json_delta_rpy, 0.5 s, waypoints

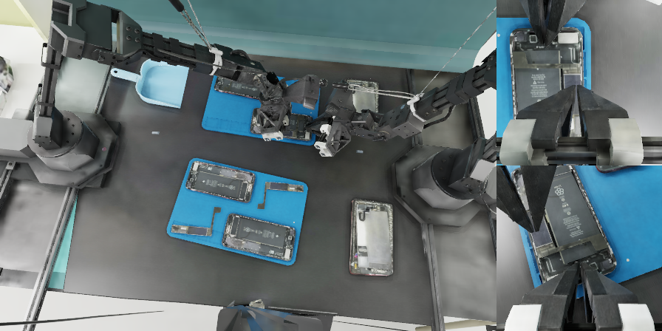R 133 -143 20, 30 70 -65, 92 -39 0, 0. L 109 -76 36, -9 -43 -90, -100 7 6, 0. Camera -320 -8 778, 39 2 -92, 10 -99 2

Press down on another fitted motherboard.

{"right": {"position": {"x": -0.7, "y": -2.6, "z": -4.5}, "rotation": {"roll": -1.0, "pitch": 0.8, "yaw": 0.0}}, "left": {"position": {"x": 1.5, "y": 9.9, "z": -23.7}, "rotation": {"roll": 2.7, "pitch": 0.5, "yaw": 0.1}}}
